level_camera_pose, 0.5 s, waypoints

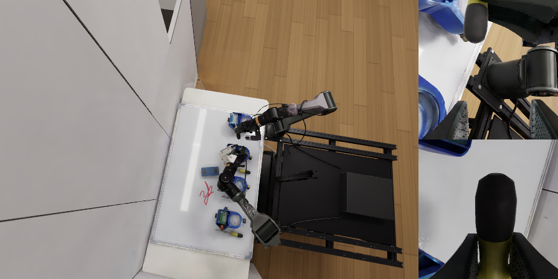R 160 1074 316, -68 72 -15, -70 -70 -14, 19. L 163 1036 202, 45 50 74, 56 -80 21, 38. Camera 1288, 0 97 24, 100 0 0
R540768329432572485430430486019 L541759301545550574556420521038

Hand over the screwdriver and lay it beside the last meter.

R542764321427563473445423468000 L541759300545550574556420520038
